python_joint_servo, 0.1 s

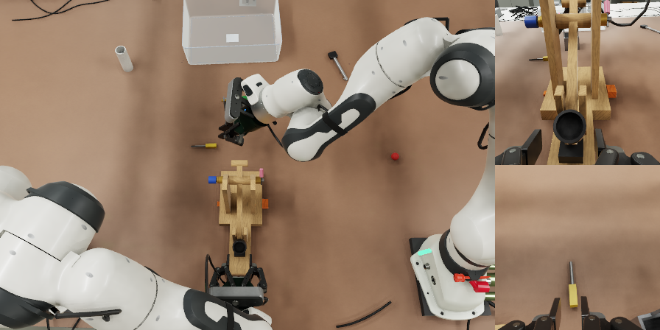R joints 15 42 37 -121 -28 188 -19, 356 70 102, 7 65 -76, 100 -7 3, 23. L joints -112 38 -6 -111 58 95 -152, -13 18 89, 90 -1 -43, -1 -100 0, 55. Camera -239 -15 1154, 42 1 -91, 0 -100 -1
right.servo_j([0.262, 0.727, 0.646, -2.105, -0.489, 3.274, -0.333])
right.gripper.move(0.023)
left.servo_j([-1.948, 0.659, -0.112, -1.935, 1.006, 1.655, -2.645])
left.gripper.move(0.055)

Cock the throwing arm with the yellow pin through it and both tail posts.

right.servo_j([0.225, 0.833, 0.687, -2.036, -0.518, 3.230, -0.386])
right.gripper.move(0.024)
left.servo_j([-1.949, 0.657, -0.110, -1.943, 1.007, 1.659, -2.648])
left.gripper.move(0.054)
